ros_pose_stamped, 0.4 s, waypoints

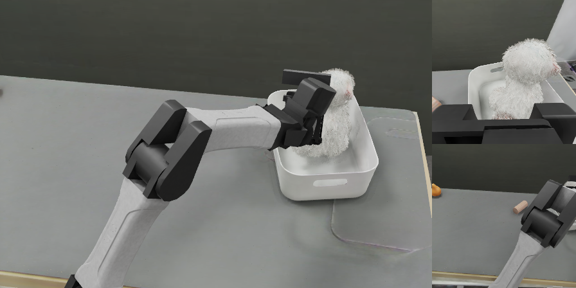R 518 297 121, 46 76 -46, 86 -50 3, 26. Camera 61 -566 966, 21 70 -68, 96 -29 0
pose: {position: {x: 0.5183, y: 0.2971, z: 0.1213}, orientation: {x: -0.737, y: -0.434, z: -0.456, w: 0.246}}
gripper: {position: 0.0257}

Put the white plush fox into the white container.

pose: {position: {x: 0.5108, y: 0.2919, z: 0.1049}, orientation: {x: -0.748, y: -0.429, z: -0.447, w: 0.240}}
gripper: {position: 0.0000}
